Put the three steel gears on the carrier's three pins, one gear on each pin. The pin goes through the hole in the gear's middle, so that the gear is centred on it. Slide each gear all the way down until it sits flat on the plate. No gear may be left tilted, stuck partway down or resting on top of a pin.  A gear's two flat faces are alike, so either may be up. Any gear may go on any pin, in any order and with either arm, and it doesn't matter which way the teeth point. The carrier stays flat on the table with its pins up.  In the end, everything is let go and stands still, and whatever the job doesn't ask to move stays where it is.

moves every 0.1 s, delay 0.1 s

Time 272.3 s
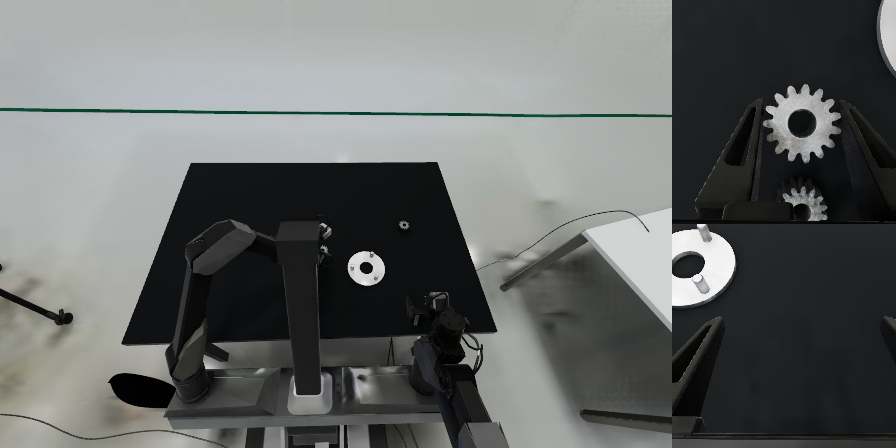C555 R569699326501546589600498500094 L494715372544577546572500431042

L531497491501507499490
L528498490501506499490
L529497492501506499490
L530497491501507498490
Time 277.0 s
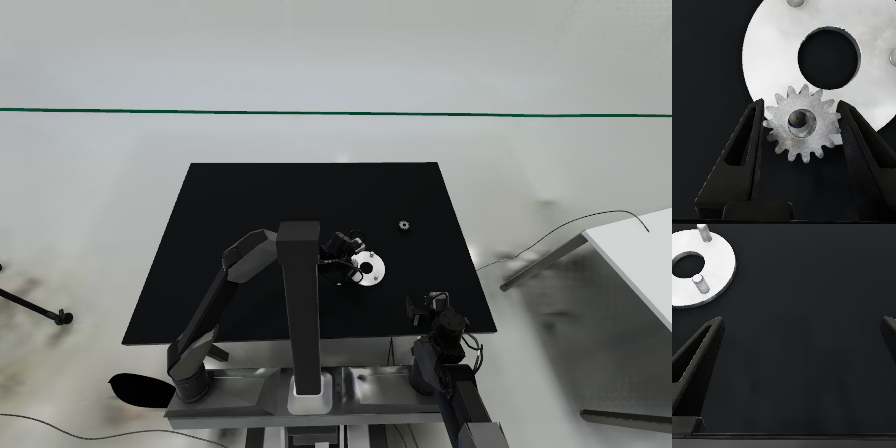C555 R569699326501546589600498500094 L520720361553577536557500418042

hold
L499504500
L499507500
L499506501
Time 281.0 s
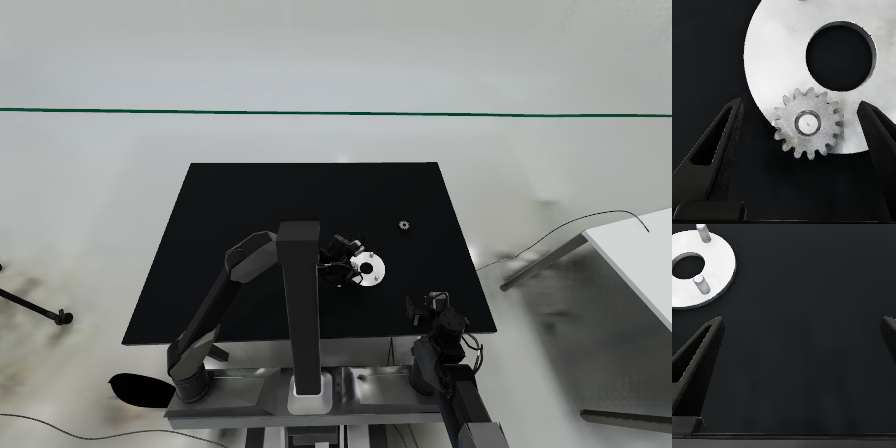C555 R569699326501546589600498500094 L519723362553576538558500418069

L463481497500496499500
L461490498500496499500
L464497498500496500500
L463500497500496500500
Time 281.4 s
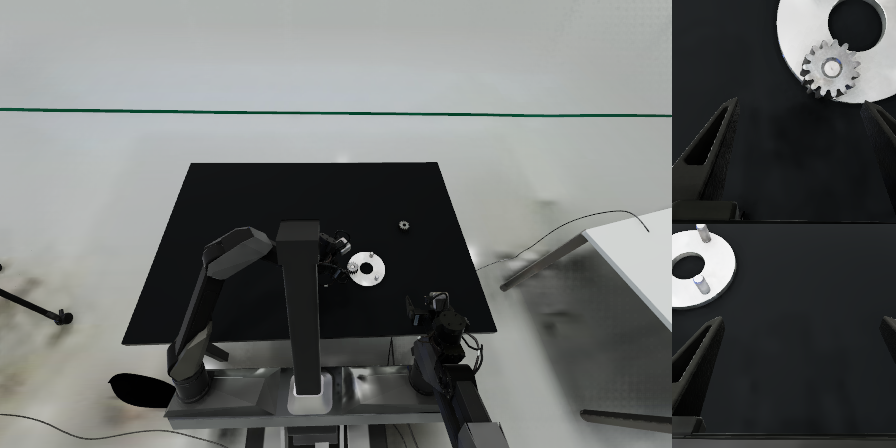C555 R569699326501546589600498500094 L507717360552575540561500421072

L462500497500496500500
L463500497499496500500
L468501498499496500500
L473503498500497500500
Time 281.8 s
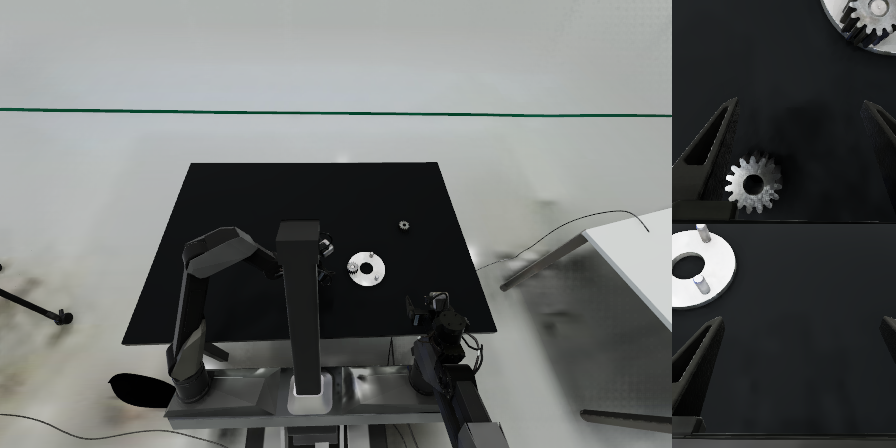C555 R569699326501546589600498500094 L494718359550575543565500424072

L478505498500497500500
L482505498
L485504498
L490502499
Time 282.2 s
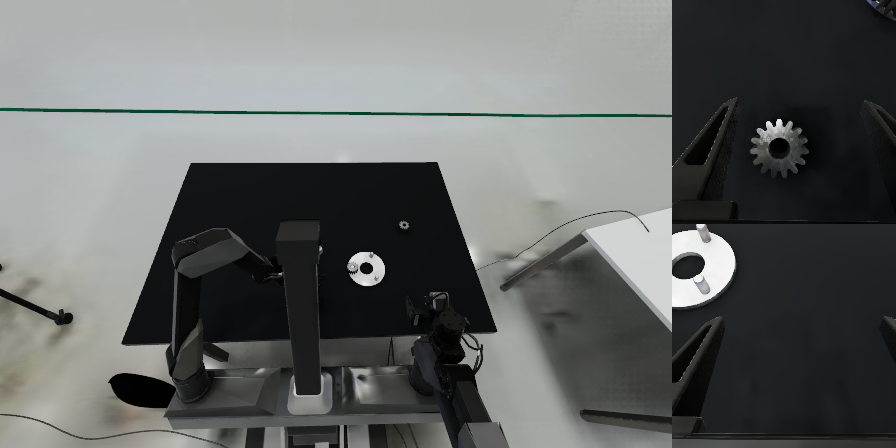C555 R569699326501546589600498500094 L486719358549574545567500426072

L492502499499499500500
L493502498
L491503498
L491503498
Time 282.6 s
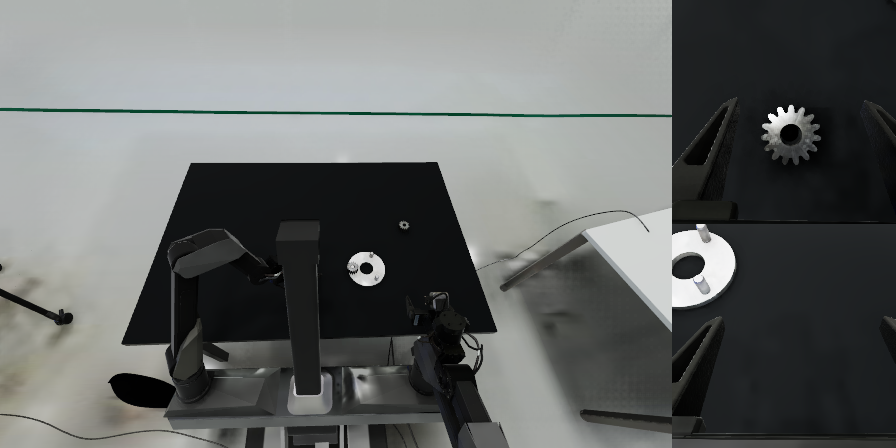C555 R569699326501546589600498500094 L483720358549574545568500427072

L491503498500499500500
L493503498
L496503498
L498501499
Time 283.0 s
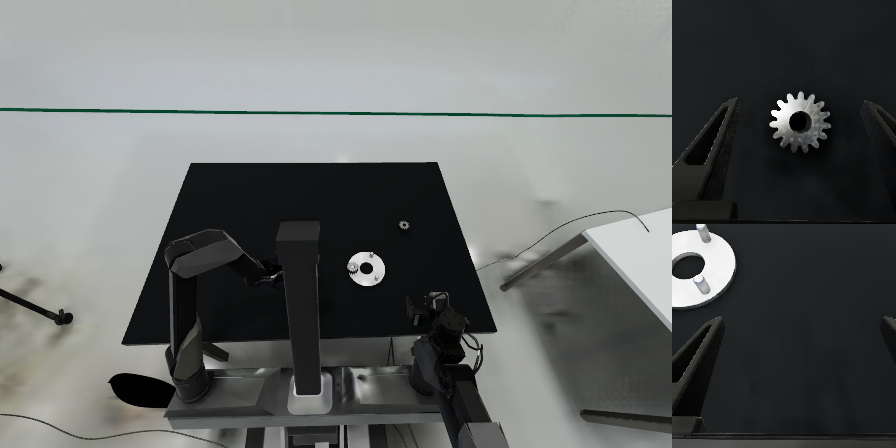C555 R569699326501546589600498500094 L481721358549574546569499427072

hold
hold
L499501498
L499501498
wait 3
L500507499500500501496
L500512499
L500514499
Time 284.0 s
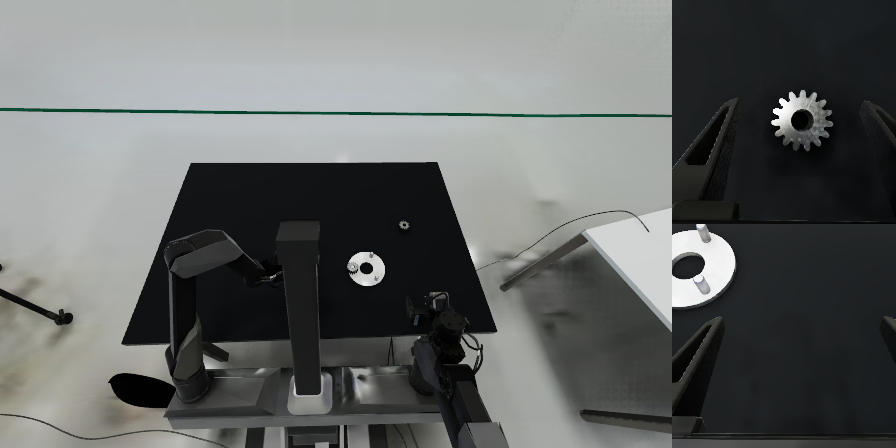C555 R569699326501546589600498500094 L481721358549574547569500428070

L499513497
L500511498
L500510499
L500511499
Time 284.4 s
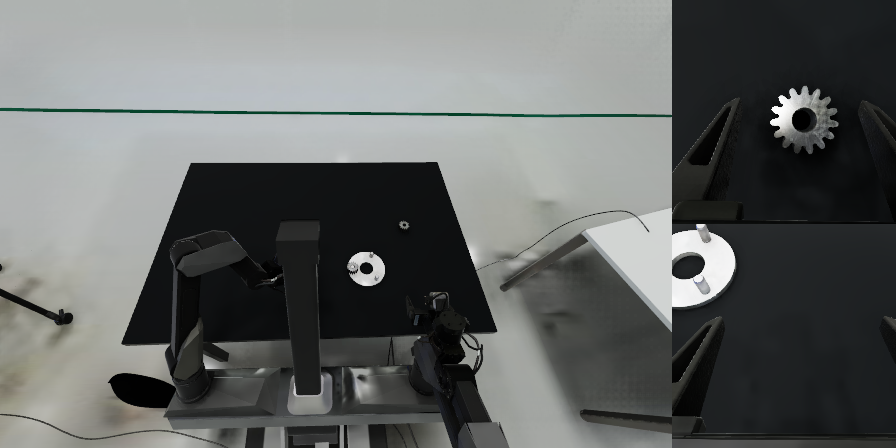C555 R569699326501546589600498500094 L481724358549574547569500428069

L500511498
L500510498
L500508498
L499506499
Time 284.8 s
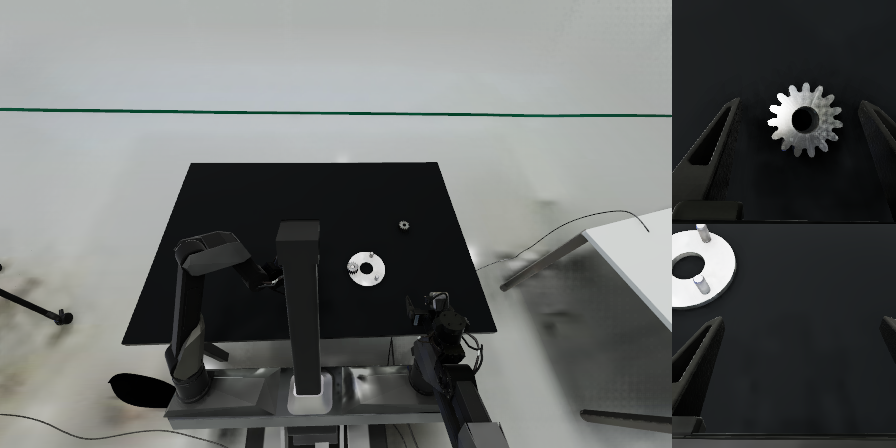C555 R569699326501546589600498500094 L481727357549574546569500428069

L500504499499500500461
L500503499499500500461
L500503499500500500475
L500503500500500501488
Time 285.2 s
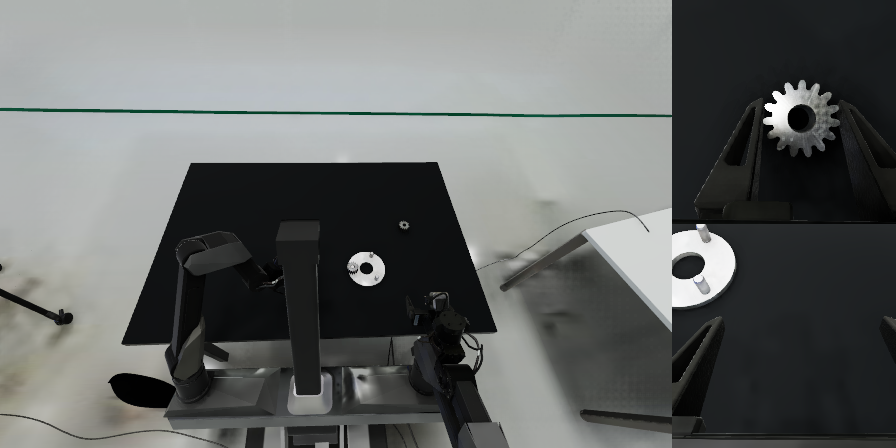C555 R569699326501546589600498500094 L481728357549574546569499427042

L500503500499500501488
L500502500499500501488
L500502500
L499502500
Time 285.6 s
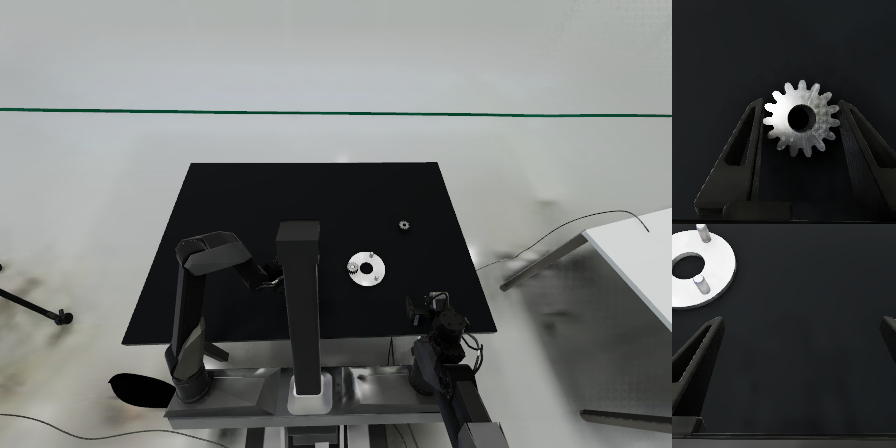C555 R569699326501546589600498500094 L481728357549574546569499427042

L500502500
L500502500
L499502500
L499502500
L499502500
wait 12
L500490499
L500478500
L507461499
L516445500502502496490
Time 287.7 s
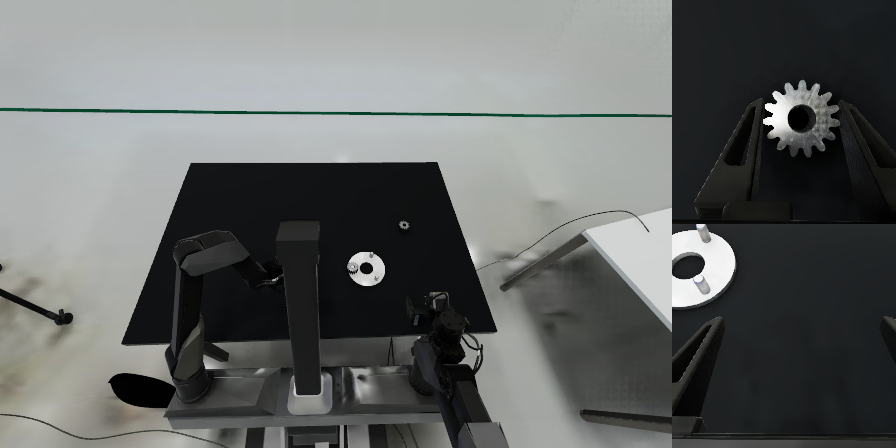C555 R569699326501546589600498500094 L479727356545578543569501427042

L534449502504504493490
L541465502504504493490
L543481497502505495490
L543490493501505497490
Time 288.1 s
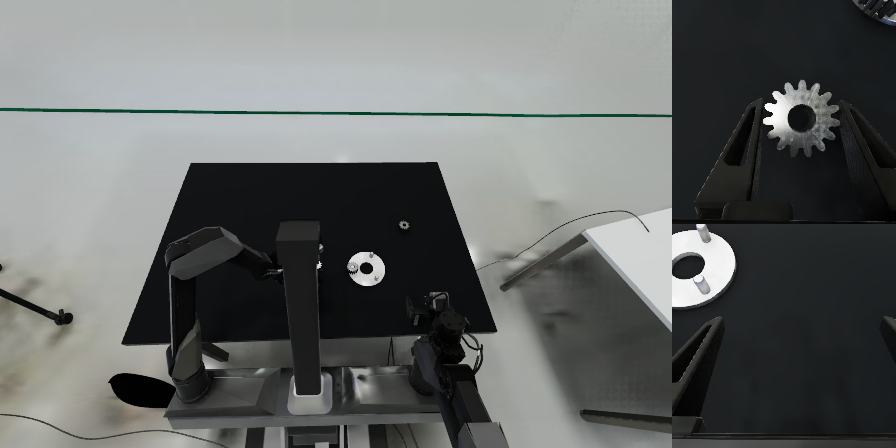C555 R569699326501546589600498500094 L488715357549576543565501424042

L544491494501505497490
L545492494501506496490
L545491495501506496490
L545491494501506497490
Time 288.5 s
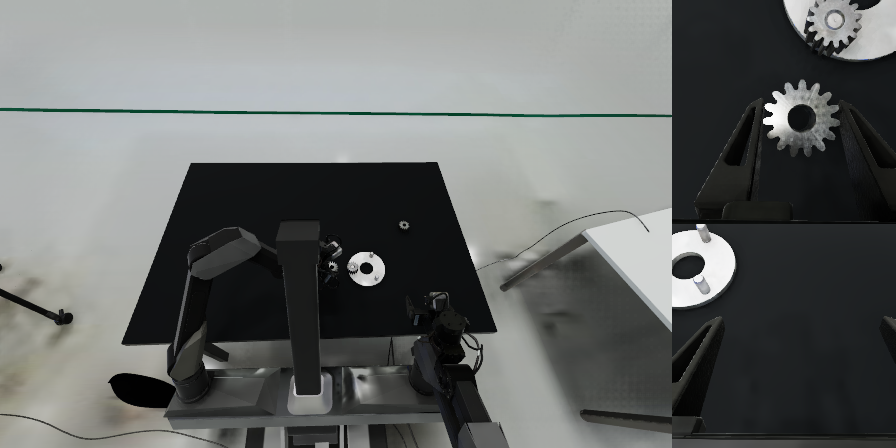C555 R569699326501546589600498500094 L503716355551577539560501420042

L544490494501506497490
L544490494501506496490
L545490494501505496490
L545490493501505496490
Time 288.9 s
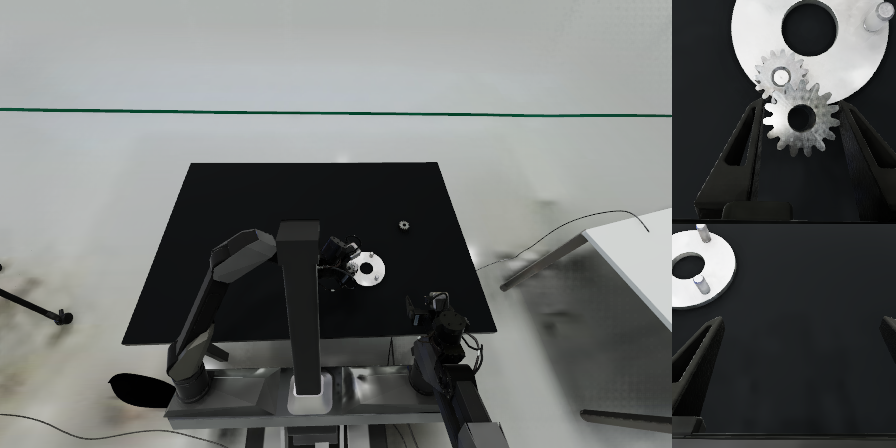C555 R569699326501546589600498500094 L517716354553577535554500416042

L542491492501506496490
L536493493501505497490
L530492495501504497490
L526491496501503496490
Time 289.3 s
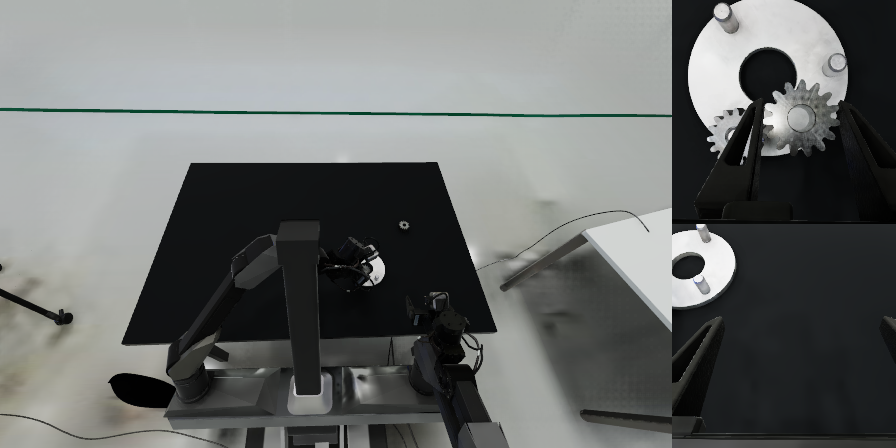C555 R569699326501546589600498500094 L530717353555577531549500413042

L522489496501502496490
L515488497501502496490
L513489497502502496490
L513489498501501496490
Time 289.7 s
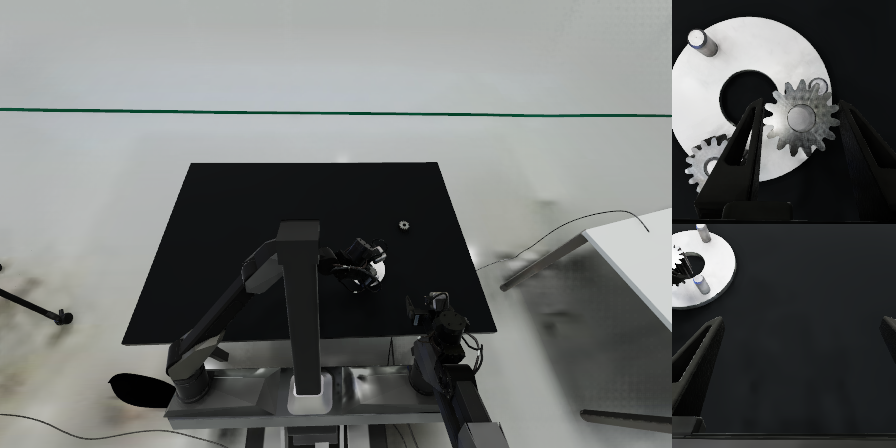C555 R569699326501546589600498500094 L535718352556577530546500411042

L514489498501501496490
L514489497501501496490
L514489497501501496490
L514489497501502496490
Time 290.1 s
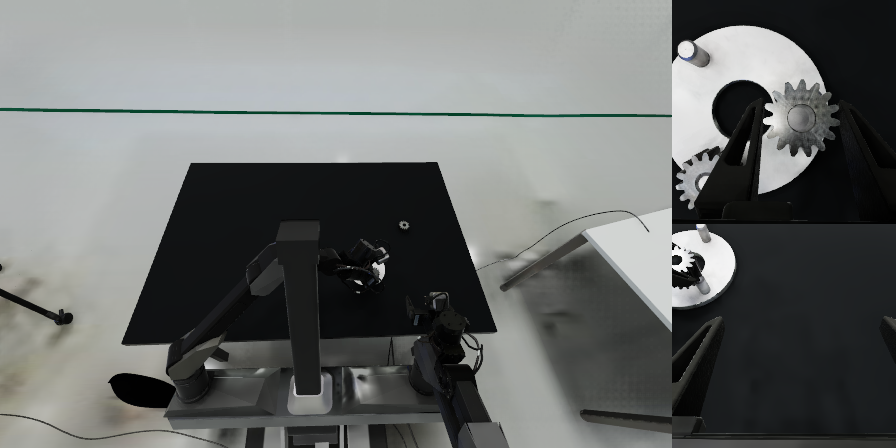C555 R569699326501546589600498500094 L538719352556577529546500411042

L511488497501501496490
L507488497501501496490
L505488497501501496490
L506487498501500496490
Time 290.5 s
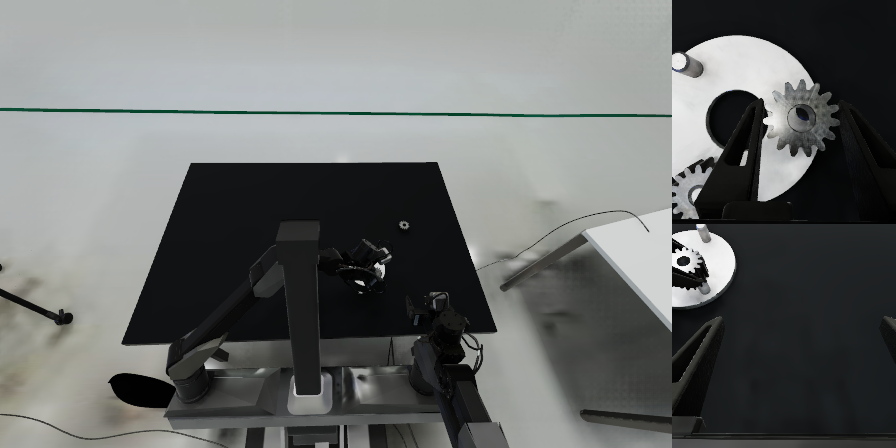C555 R569699326501546589600498500094 L540719352557577529545500411042

L505487499501500497490
L505487498501501497490
L505487498501501497490
L505488498501500497490
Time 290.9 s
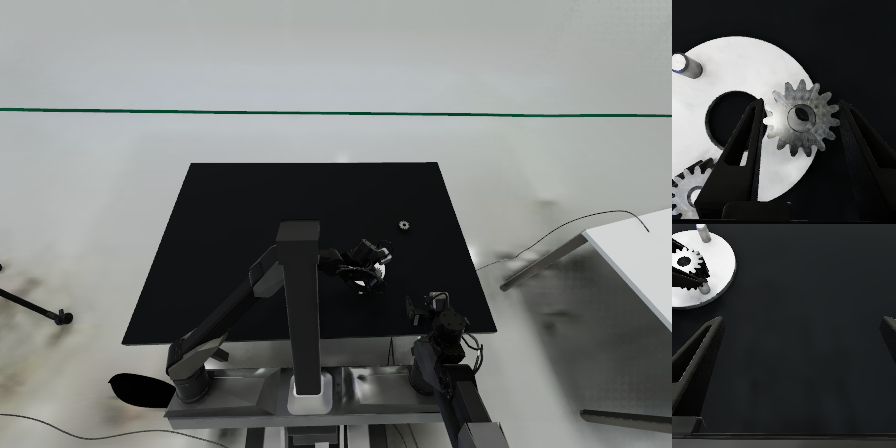C555 R569699326501546589600498500094 L540719352557577529545500411042

L505487499501500496490
L505488498501500497490
L505487499501500497490
L505487498500501497490
L505487498501500496490
L505487499501500496490
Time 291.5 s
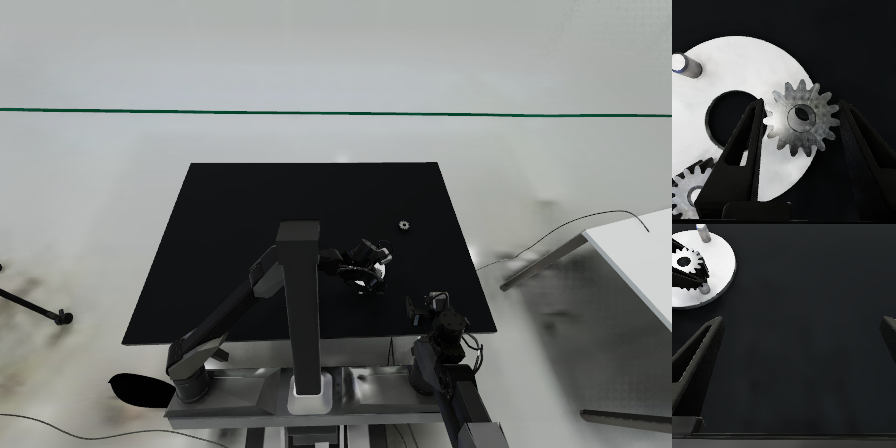C555 R569699326501546589600498500094 L540719352557577529545500411042

L505487499501500496490
L504487499501500497490
L504487499501500497490
L504487499501500497490
L504487499501500497490
L504487499500500497490
L504487498500500497490
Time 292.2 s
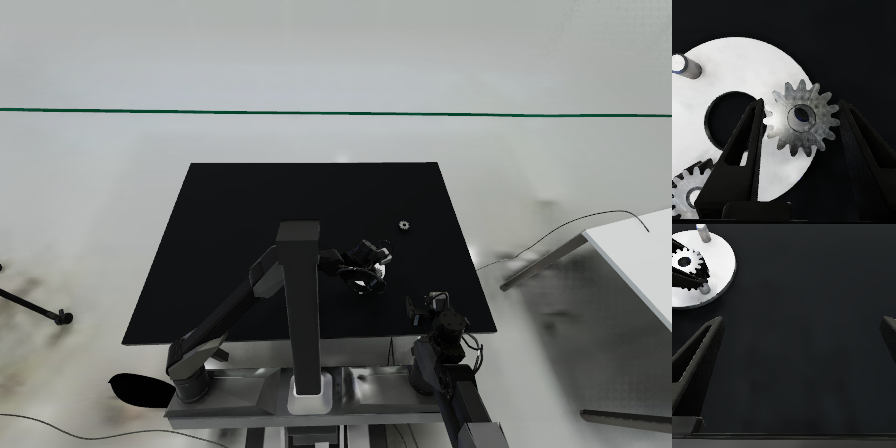C555 R569699326501546589600498500094 L540719352557577529545500411042

L505487499501500497490
L505487499501500496490
L505487499501500496490
L505487499501500497490
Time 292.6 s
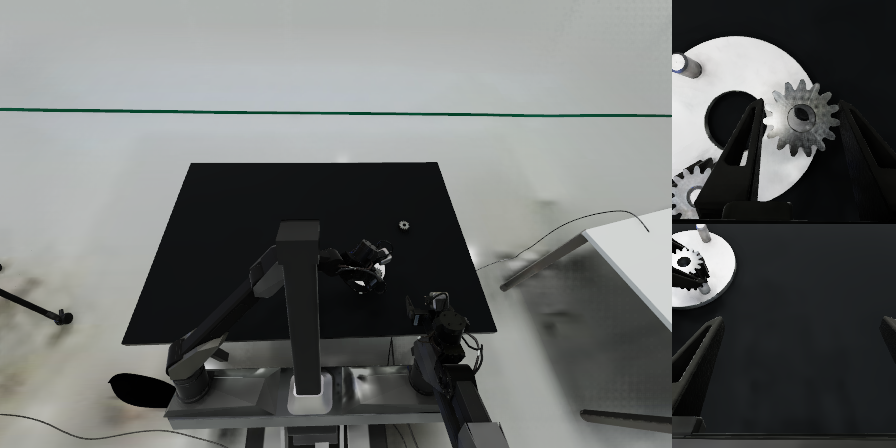C555 R569699326501546589600498500094 L540719352557577529545500411042

L505487499501500497490
L505487499501501497490
L505491498501501497490
L505493498501500496490
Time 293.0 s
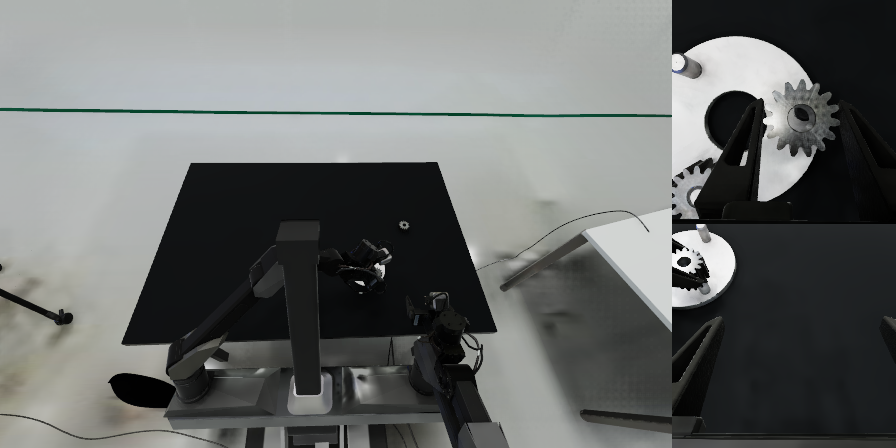C555 R569699326501546589600498500094 L540719352557577529545500411042

L505493498501500496490
L504496498
L503498498
L503497498
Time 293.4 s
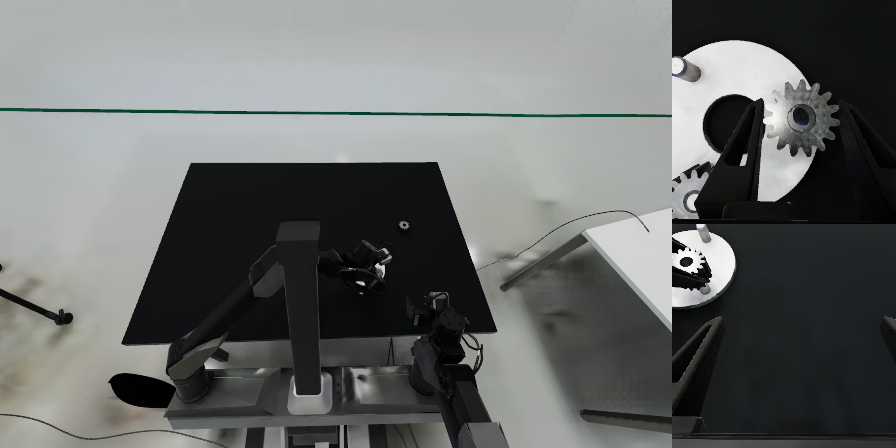C555 R569699326501546589600498500094 L540719352559575530545500411042

L502496498
L502497499
L502500499
L501502499
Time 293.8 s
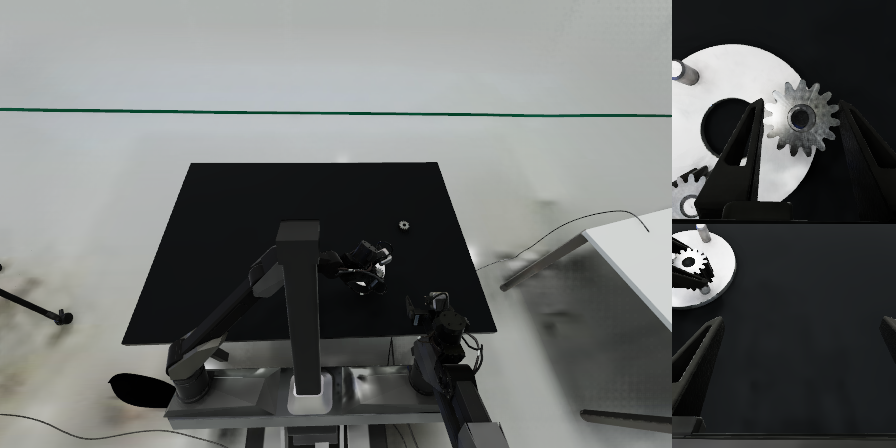C555 R569699326501546589600498500094 L541720352560574530546500411042

L500502499
L501502500
L503498501
L505493502501500497490
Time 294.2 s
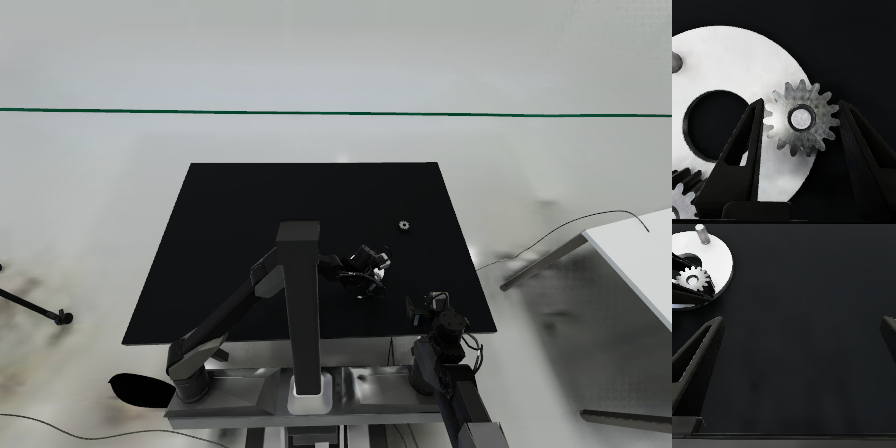C555 R569699326501546589600498500094 L540726350558577528544500410042

L505494502501500497490
L505496502501500497490
L505495503501499497490
L504498502
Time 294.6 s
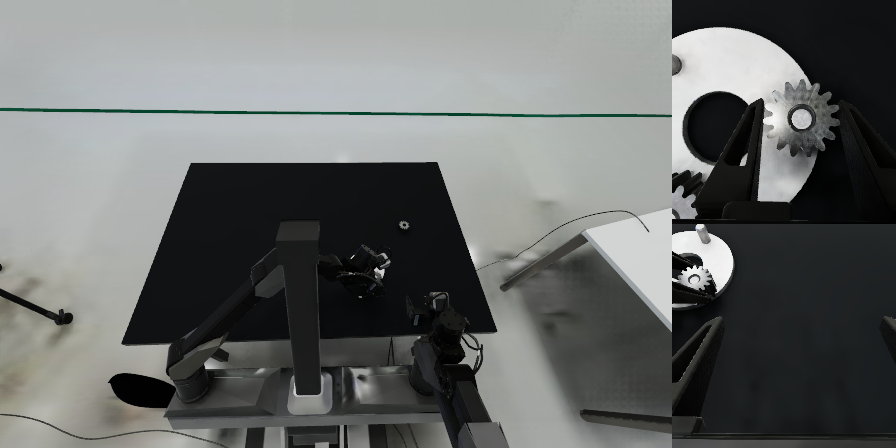C555 R569699326501546589600498500094 L540726351558576529544500410042

L504500501
L503500501
L502499501
L501499500
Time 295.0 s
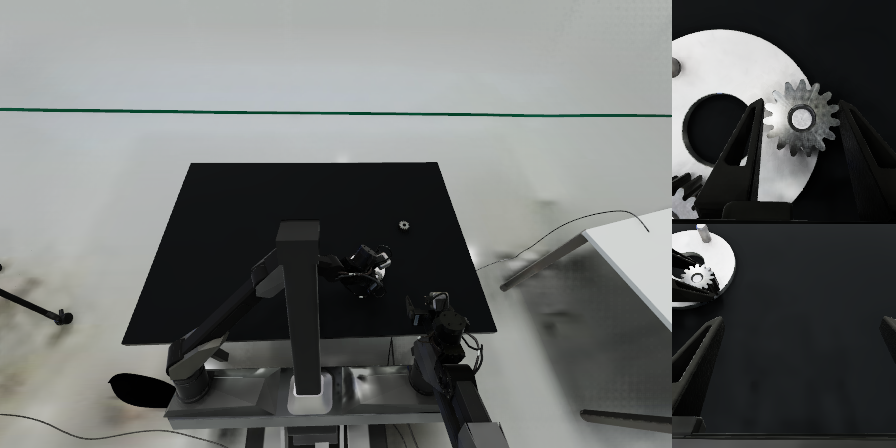C555 R569699326501546589600498500094 L541726351559575529545500411042

L501499500
hold
L501498500
L501498501
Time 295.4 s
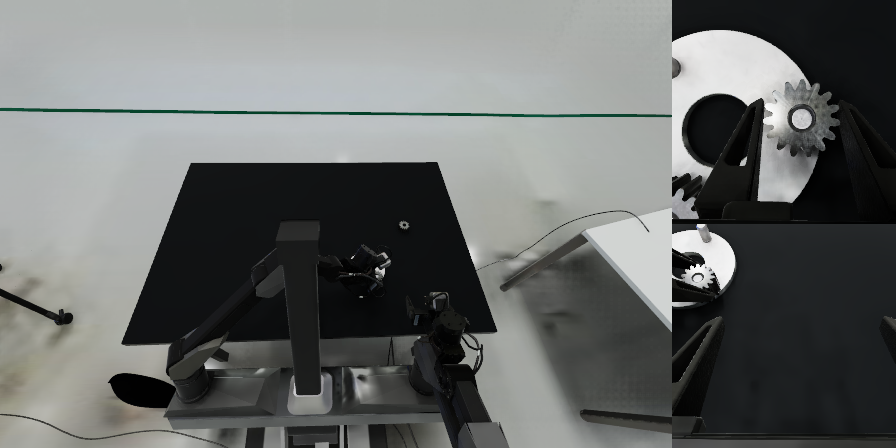C555 R569699326501546589600498500094 L541726352560575530545500411042

L501498500
L501498500
L501498500
L501498500
L501498500
L501498500
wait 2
L500499500500501499523
L500500500500500499523
L500487501500500500521
L500473502501500500507
